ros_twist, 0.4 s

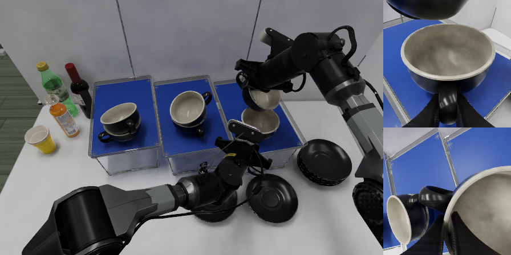R 469 -134 307, 49 33 -80, -10 -90 -43, 6. L 381 -148 183, 78 -45 -43, -50 -86 0, 14. Camera 1 8 732, 61 0 -79, 0 -100 0

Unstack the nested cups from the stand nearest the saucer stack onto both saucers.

right_twist: {linear: {x: -0.021, y: -0.017, z: 0.016}, angular: {x: -0.05, y: -0.06, z: 0.10}}
right_gripper: {position: 0.000}
left_twist: {linear: {x: -0.015, y: 0.011, z: 0.006}, angular: {x: 0.00, y: -0.01, z: 0.02}}
left_gripper: {position: 0.000}
